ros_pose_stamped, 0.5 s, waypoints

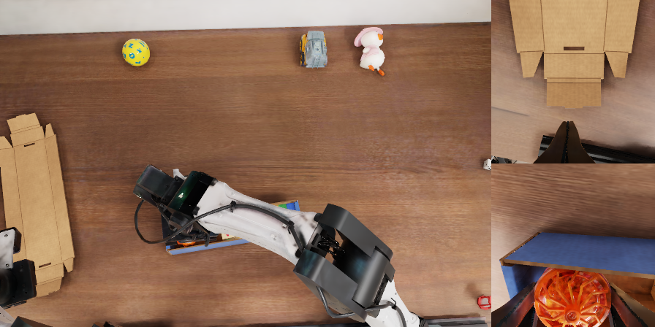R 220 141 50, -1 19 -98, 12 -97 -19, 51. L 119 431 91, 10 3 -99, 26 -97 -1, 0. Camera 33 30 896, 37 -1 -93, -3 -100 0
right_pose: {position: {x: 0.2196, y: 0.1409, z: 0.0503}, orientation: {x: -0.993, y: -0.061, z: 0.000, w: 0.097}}
right_gripper: {position: 0.0514}
left_pose: {position: {x: 0.1195, y: 0.4314, z: 0.0911}, orientation: {x: -0.990, y: -0.130, z: -0.051, w: 0.010}}
left_gripper: {position: 0.0000}

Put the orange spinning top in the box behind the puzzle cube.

right_pose: {position: {x: 0.2181, y: 0.1376, z: 0.0307}, orientation: {x: -0.994, y: -0.061, z: 0.003, w: 0.091}}
right_gripper: {position: 0.0461}
left_pose: {position: {x: 0.1193, y: 0.4314, z: 0.0910}, orientation: {x: -0.990, y: -0.130, z: -0.050, w: 0.010}}
